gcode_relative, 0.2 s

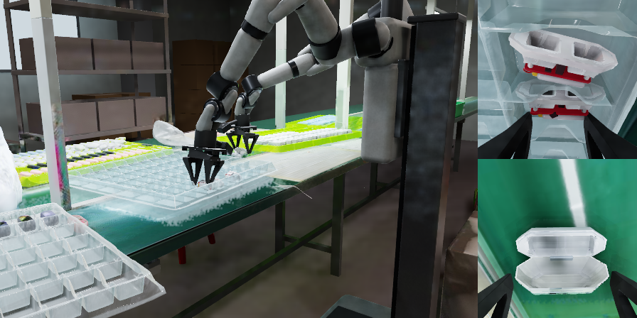R 518 23 14, 0 0 -100, 97 -24 0, 79. L 276 513 26, -1 17 -98, -99 -11 -1, 43. Camera -451 1287 304, 60 -77 -20, -79 -61 -1

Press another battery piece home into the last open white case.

T1 G91 G1 X0.0 Y0.0 Z0.0 A0.0 B0.0 C0.0 S80.4
T2 G91 G1 X0.0 Y-0.2 Z-0.5 A-0.1 B0.1 C0.0 S34.3
